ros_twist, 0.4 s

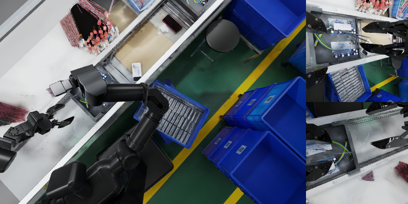R 410 -231 1016, 18 42 -89, 98 -19 11, 12. L 368 -110 1015, 4 -64 -77, -100 -1 -4, 41. Camera 70 -437 1828, 7 -6 -100, -63 -77 0

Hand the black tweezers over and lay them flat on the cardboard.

right_twist: {linear: {x: 0.145, y: -0.245, z: -0.003}, angular: {x: 0.24, y: -0.24, z: -0.82}}
right_gripper: {position: 0.000}
left_twist: {linear: {x: 0.000, y: 0.001, z: 0.001}, angular: {x: 0.00, y: 0.00, z: 0.00}}
left_gripper: {position: 0.042}
